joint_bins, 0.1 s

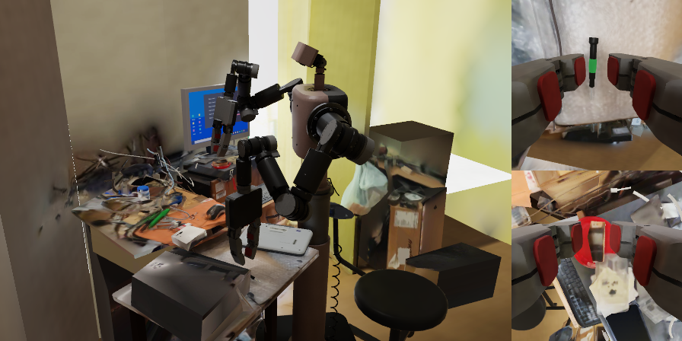R joints -28 73 -132 121 66 -128 -128, 401 -317 244, 21 10 -97, 41 -91 0, 43. L joints -119 -75 137 -124 -41 127 -20, 328 345 59, 0 -1 -100, -76 -65 1, 36. Camera 440 1775 919, -10 -93 -34, -99 10 0

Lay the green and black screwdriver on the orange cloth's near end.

128 127 128 127 128 128 128 110 129 129 128 128 129 127 129 86
